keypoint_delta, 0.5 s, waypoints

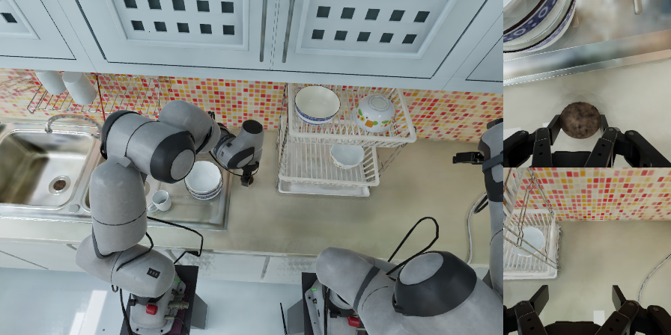R 675 715 470, 3 88 48, 100 0 -6, 88. L 7 1088 609, -4 100 0, 22 1 98, 59. Camera 1109, 2 85 52, 100 -2 0

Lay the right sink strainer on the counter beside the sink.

R500500500495500500504500500 L509503513509499488514501515
